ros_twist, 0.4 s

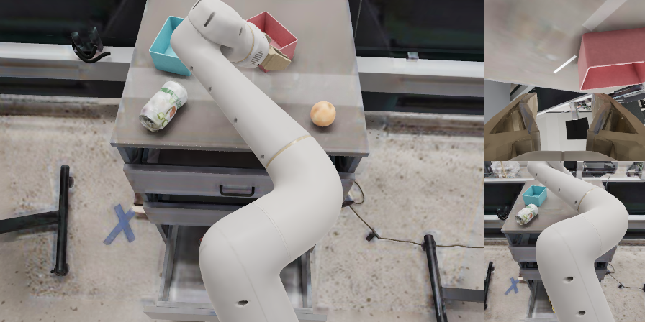R 832 -89 968, 50 -56 -66, 80 58 11, 62. Camera 144 -20 1627, 51 1 -86, 2 -100 0

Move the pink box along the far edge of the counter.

twist: {linear: {x: 0.063, y: 0.022, z: -0.012}, angular: {x: -0.04, y: 0.00, z: 0.02}}
gripper: {position: 0.062}
